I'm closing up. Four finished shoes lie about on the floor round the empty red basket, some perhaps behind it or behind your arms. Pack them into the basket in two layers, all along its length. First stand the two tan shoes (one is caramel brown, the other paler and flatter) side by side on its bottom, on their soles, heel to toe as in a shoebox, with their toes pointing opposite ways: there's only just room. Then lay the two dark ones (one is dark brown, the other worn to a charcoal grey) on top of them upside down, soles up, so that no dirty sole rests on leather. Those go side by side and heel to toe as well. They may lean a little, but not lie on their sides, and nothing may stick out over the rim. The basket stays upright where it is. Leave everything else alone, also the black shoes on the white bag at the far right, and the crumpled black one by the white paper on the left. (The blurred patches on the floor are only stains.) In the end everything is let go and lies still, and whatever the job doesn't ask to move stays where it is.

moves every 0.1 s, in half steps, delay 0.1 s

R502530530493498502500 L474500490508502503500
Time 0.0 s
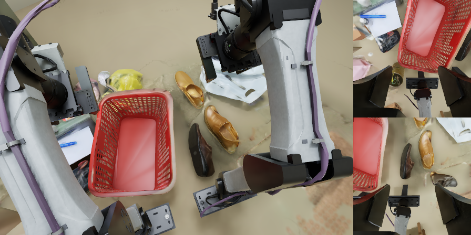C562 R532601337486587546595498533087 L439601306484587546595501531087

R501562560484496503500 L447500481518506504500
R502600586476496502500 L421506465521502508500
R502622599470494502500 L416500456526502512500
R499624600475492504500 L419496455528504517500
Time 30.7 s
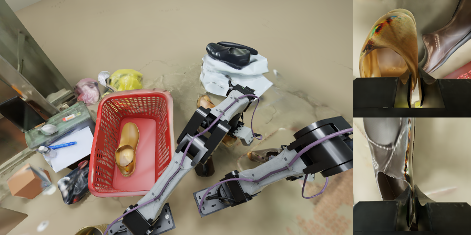C562 R604706303535589529486535407005 L547690335501598482435487425010

L397386537542404513491
L395410532540402508491
L400426523534402500491
L409430522535404492491
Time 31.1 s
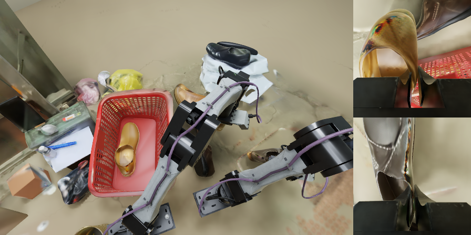C562 R604706303535589529486535407005 L532672338498600498473498404009

L417434523537406482491
L421436524537406475491
L426442526537408469491
L432446528537410464491
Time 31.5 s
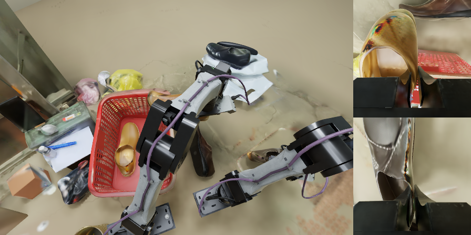C562 R604706303535589529486535407005 L517663339502599510518509402009

L437452526536414460491
L442456525537416456491
R481504499499494508496 L445460527539418452491
R462510499500490517496 L446462531541418451491
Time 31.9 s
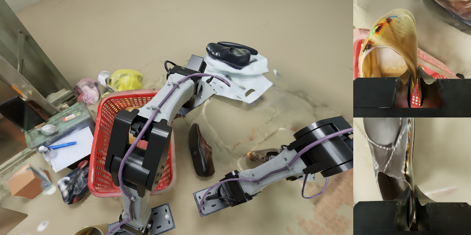C562 R604706303535589529486535407005 L502657339508596525560516421009

R460476511506480519495 L445470533540418451491
R462440522511474521496 L444476535539418452491
R448410538521462531496 L443494534532418452491
R433398550527454538496 L441510532528418453491
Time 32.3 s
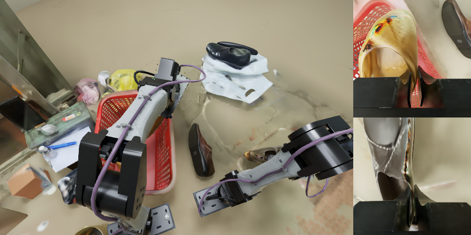C562 R601701304529590532491536407005 L488656338509591541589512456009

R402400553529448553496 L437554532515418459491
R371406548531444567496 L433592531503418463492
R350414547536444581496 L447622534497428467492
R346412548541448590496 L460650534493440472492
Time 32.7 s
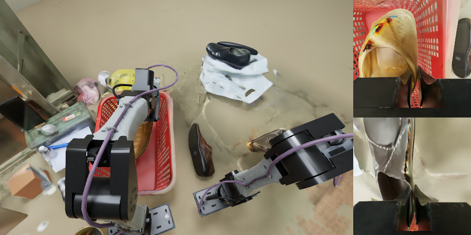C562 R598685312510587548506547412005 L474665337503589545600498498009

R352404550547456592496 L487650525495462479492
R356398549552462596496 L504634523501478485492
R364392546553472598496 L512610526508490490492
R370384546554480603496 L512598526512494492492
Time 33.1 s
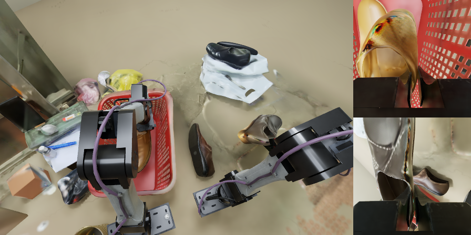C562 R585674319475575561509564424005 L470688336500593536598493518009

R380386541549492605496 L512592515509496493492
R388388538542500607496 L512590502505498493492
R399398525527504600496 L513566500502498494492
R411408516514506588496 L513542500502498494492
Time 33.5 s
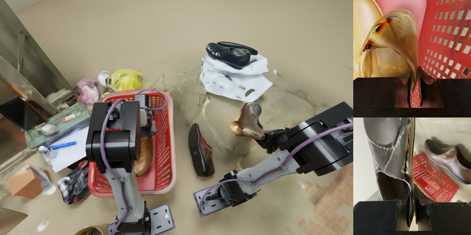C562 R571666324447551568494577437005 L470701336500593536598492520009

R436420511506508570496 L511524504504500495492
R455432507503512561496 L509520503504500495492
R466442505500512553496 L509520503
R470448502500512551496 L510520502
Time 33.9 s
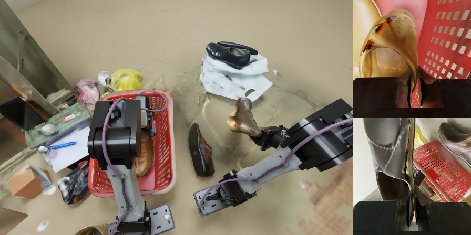C562 R566661326440541569485579440005 L470703336500593536597492521009

R470450502498512551496 L510520502
R470452502498512551496 L510520502
R472454500498510546496 L509518499
R477458500498510540496 L506512500
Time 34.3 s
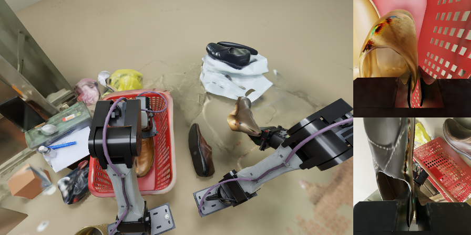C562 R564660326439536570479578441005 L470704336501593537597491521009

R483460500496508533496 L504506501
R487466500497506526496 L504500501
R490474498495504519496
R492482497494502515496
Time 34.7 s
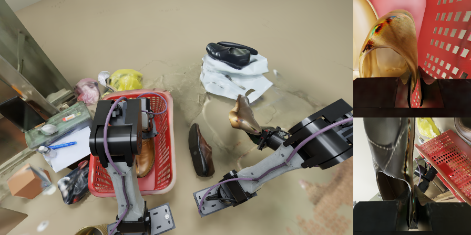C562 R563656326437529572469576443005 L471705336502593538597490521009

R494490498495500509496
R495494496496498505496
R499500497
hold
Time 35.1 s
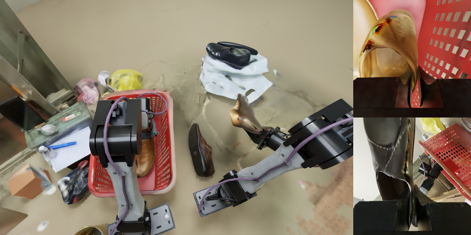C562 R562654326436526573464573442005 L471705337502592538597490521009

hold
R502504501
hold
hold
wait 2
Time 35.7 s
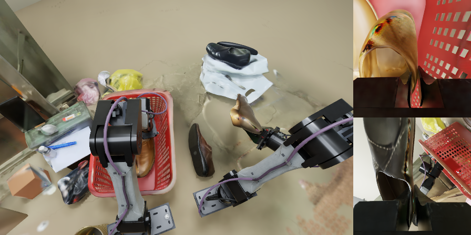C562 R562654326436526572464573442005 L471705337502592538597489521009

hold
hold
R501504498
R501504498 L502510501
L503518503502500501492
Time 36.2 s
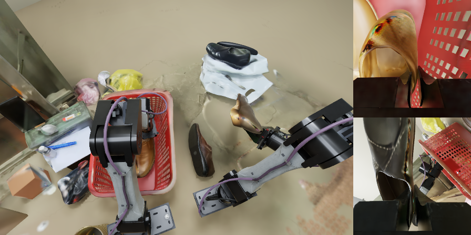C562 R562654326436526572464573442005 L471705336502593538597490521009

L503528503
L503534503
L500534504502502501492
L497530508
